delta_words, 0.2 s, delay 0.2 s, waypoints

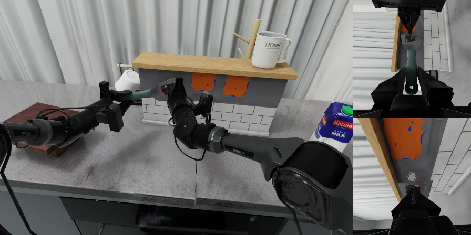R -2 306 583, -20 -2 98, -2 100 2, 0. L -150 318 558, 62 -2 79, 3 100 -1, 27. Camera 503, 1 58 82, 100 -2 0

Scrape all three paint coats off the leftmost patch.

R right 1 up 1 near 3 cw 1 L left 35 down 3 near 14 ccw 2 tipleft 1 close 27
